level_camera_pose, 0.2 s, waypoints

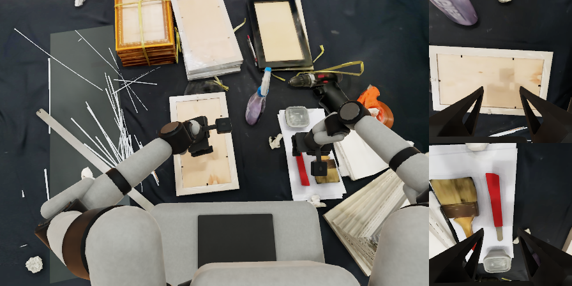R 320 867 277, -2 100 -9, -100 -2 -3, 63. L -5 839 305, 34 94 7, 18 1 -98, 69. Camera 942, 2 94 34, 100 -3 0
R580717319498600491400498497063 L499710326534594507518501402069

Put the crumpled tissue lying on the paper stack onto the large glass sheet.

R583714315494599486403497523064 L518710330533594506515501401069
